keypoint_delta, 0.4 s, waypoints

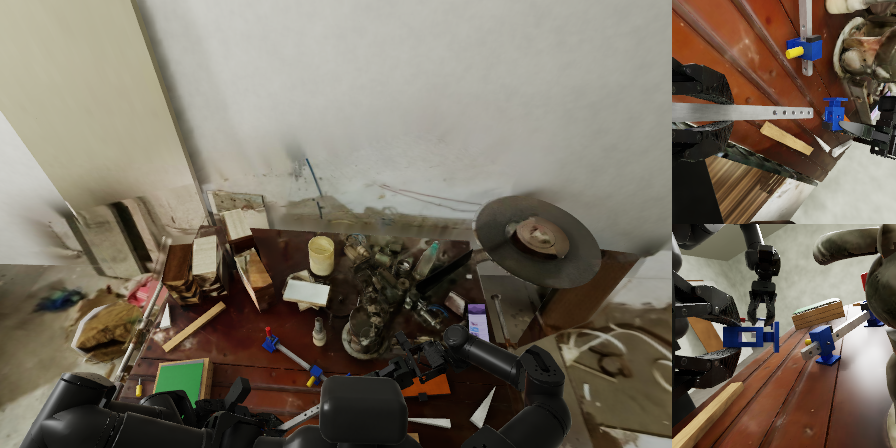R 77 1106 331, -91 27 -31, 34 91 -22, 26. L -144 1126 236, 76 64 6, 42 -42 -80, 20. Camera 1226, 1 74 68, 100 -1 0

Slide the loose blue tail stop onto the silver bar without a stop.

R470533474500485511477438516 L500500500492509516509492484
